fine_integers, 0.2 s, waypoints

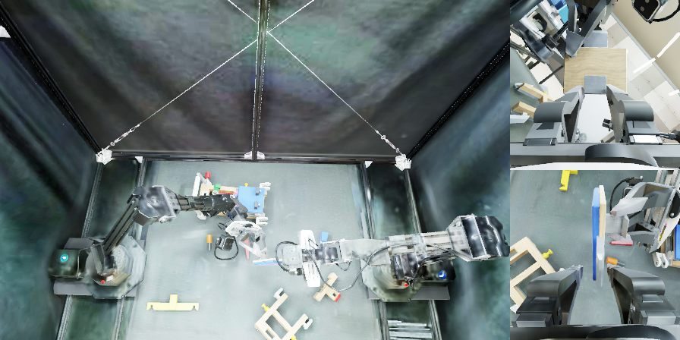R -14 -91 203, 1 61 -79, 99 8 7, 28. L 12 -21 194, -86 -46 23, -10 59 80, 26. Camera -215 28 1236, 44 -2 -90, 1 -100 3
-1439,-9079,20330,-17565,-19518,-6779,2764,1217,-2129,19432,8974,-10046,-4007,2560

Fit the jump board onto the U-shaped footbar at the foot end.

-1383,-9055,20293,-17675,-19504,-6814,0,1156,-2130,19390,8974,-10049,-4011,1174
